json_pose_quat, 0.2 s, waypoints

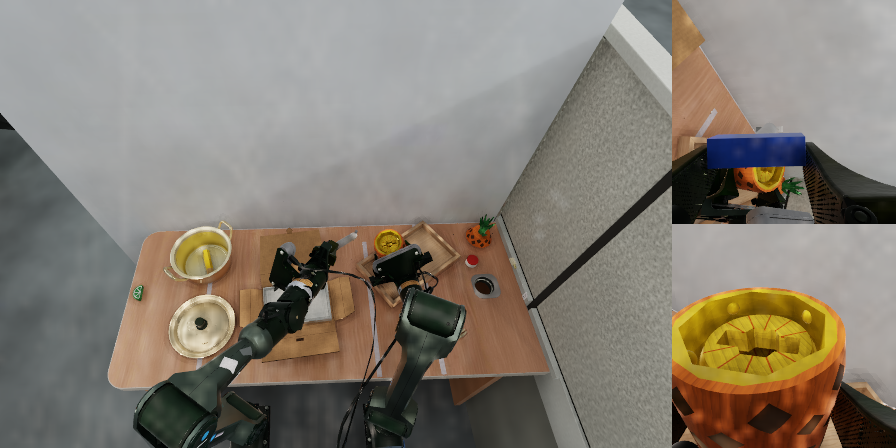R 405 -205 83, 92 17 -34, 28 -91 30, 82. L 326 -32 211, 83 -40 -38, 28 -29 91, 56. Camera -122 -37 1001, 56 -2 -83, -3 -100 0
{"right": {"position": [0.405, -0.205, 0.083], "rotation": [0.040, 0.794, 0.204, 0.572], "gripper": 0.082}, "left": {"position": [0.326, -0.032, 0.211], "rotation": [0.448, 0.734, 0.391, 0.327], "gripper": 0.056}}

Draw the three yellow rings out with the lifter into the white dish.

{"right": {"position": [0.419, -0.198, 0.097], "rotation": [0.042, 0.750, 0.308, 0.585], "gripper": 0.060}, "left": {"position": [0.327, -0.042, 0.217], "rotation": [0.408, 0.789, 0.306, 0.343], "gripper": 0.040}}
